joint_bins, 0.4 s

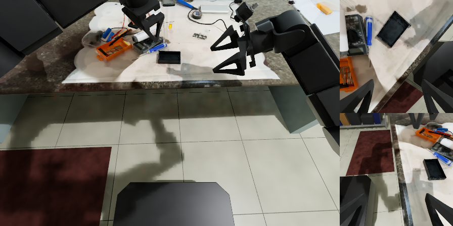R joints -42 31 30 -79 -75 63 67, 570 -111 141, 5 85 -53, 100 -6 0, 89. L joints 75 -24 -69 75 73 -5 -88, 663 88 162, 13 -16 -98, -79 -61 -1, 73. Torso joints 122. Base. Camera 217 23 438, 50 0 -87, 0 -100 0

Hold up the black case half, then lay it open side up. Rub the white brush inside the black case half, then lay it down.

128 128 128 128 128 128 128 226 128 128 128 128 128 128 128 185 128 144 131 128
